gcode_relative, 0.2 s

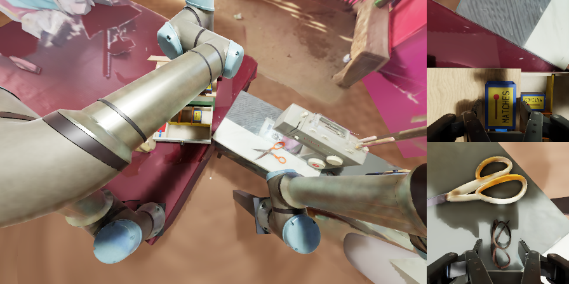R 151 -680 47, 1 1 -100, -22 98 1, 57. L 640 19 185, 0 0 -100, -100 8 0, 62. Camera 180 -2 680, 30 -3 -95, -3 -100 2

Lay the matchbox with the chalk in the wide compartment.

T1 G91 G1 X0.0 Y0.0 Z0.0 A0.0 B0.0 C0.0 S57.9
T2 G91 G1 X0.1 Y-0.1 Z-7.7 A0.0 B0.0 C0.0 S60.5
